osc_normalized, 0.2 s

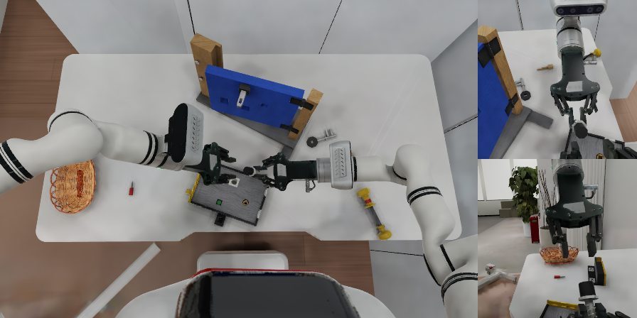R 300 -39 163, 4 96 -28, 100 -4 0, 13. L 298 33 221, 0 -67 -74, -100 1 -1, 32. Camera 147 19 872, 25 -1 -97, -2 -100 1

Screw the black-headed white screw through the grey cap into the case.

[-0.017, 0.081, 0.032, 0.073, -0.007, 0.033, 1.00, -0.003, 0.001, 0.000, 0.000, 0.000, 0.000, -0.07]
